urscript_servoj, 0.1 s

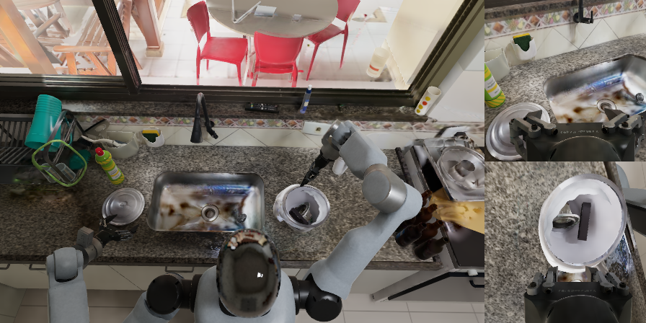R joints -103 -65 39 81 -89 24 73, 473 -253 398, -15 36 -92, -84 44 31, 45. L joints 142 -54 -114 -122 -52 35 52, 301 461 373, 76 -30 -58, -38 -92 -3, 102. Camera -157 19 1479, 56 -1 -83, 1 -100 2
servoj([-1.8028, -1.1308, 0.6881, 1.4130, -1.5517, 0.4225, 1.2704]) # right
rq_move(141) # right
servoj([2.4784, -0.9342, -1.9946, -2.1351, -0.9038, 0.6037, 0.9100]) # left
rq_move(0) # left

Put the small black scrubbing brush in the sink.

servoj([-1.7958, -1.1113, 0.6484, 1.4719, -1.5514, 0.4388, 1.2699]) # right
rq_move(143) # right
